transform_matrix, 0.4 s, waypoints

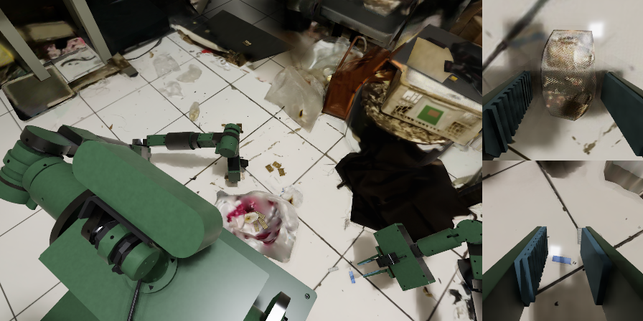R 336 -356 139, -43 37 -82, 66 76 0, 28. L 428 183 21, 1 0 -100, -80 -61 0, 57. Camera 8 -137 974, 43 30 -85, 57 -82 0
right matrix: -0.618 0.655 -0.434 0.336 0.539 0.755 0.372 -0.356 0.572 -0.004 -0.820 0.139; gripper: 0.028
left matrix: 0.606 -0.795 0.007 0.428 -0.795 -0.606 -0.004 0.183 0.007 -0.003 -1.000 0.021; gripper: 0.057

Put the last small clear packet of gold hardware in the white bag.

right matrix: -0.618 0.659 -0.429 0.336 0.542 0.752 0.374 -0.356 0.569 -0.001 -0.823 0.139
left matrix: 0.607 -0.794 0.002 0.425 -0.794 -0.607 -0.003 0.183 0.004 0.000 -1.000 0.012
